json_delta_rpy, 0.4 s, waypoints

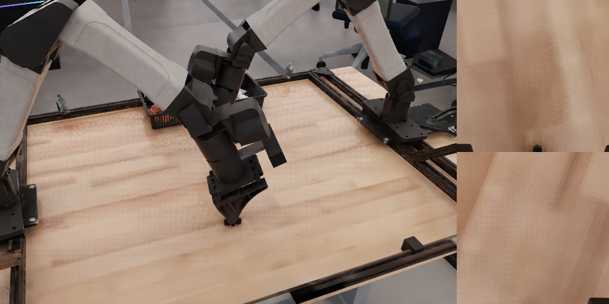R 66 -18 25, -13 38 -92, 94 33 0, 31. L -166 51 30, -8 -40 -92, -98 20 -1, 34. Camera -727 264 595, 77 -29 -57, -35 -94 0

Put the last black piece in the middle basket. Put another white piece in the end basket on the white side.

{"right": {"position": {"x": 0.9, "y": 2.0, "z": -6.2}, "rotation": {"roll": 0.6, "pitch": -0.3, "yaw": 0.0}, "grip": 0.44}, "left": {"position": {"x": -1.0, "y": -2.8, "z": -10.6}, "rotation": {"roll": -0.2, "pitch": 0.5, "yaw": -0.1}, "grip": 0.47}}
